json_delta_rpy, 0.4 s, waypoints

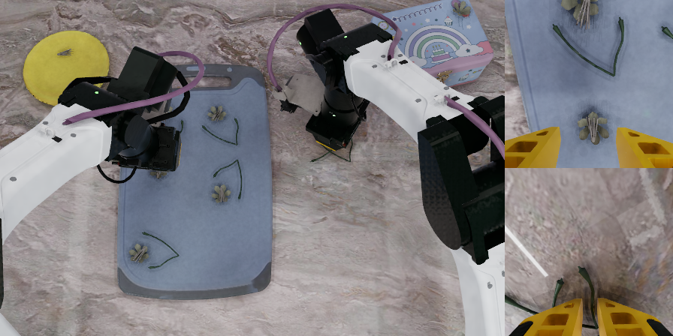R 391 -123 12, 0 0 -100, 87 -50 0, 10. L 338 163 60, 23 -2 -97, -10 -99 0, 38. Camera -1 -10 871, 36 2 -93, 1 -100 -2

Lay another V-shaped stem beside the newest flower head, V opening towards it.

{"right": {"position": {"x": 2.9, "y": -0.2, "z": -5.0}, "rotation": {"roll": 0.1, "pitch": 0.0, "yaw": 0.0}, "grip": 0.00}, "left": {"position": {"x": 38.5, "y": 44.1, "z": 34.4}, "rotation": {"roll": 0.1, "pitch": -0.8, "yaw": 4.2}, "grip": 0.42}}
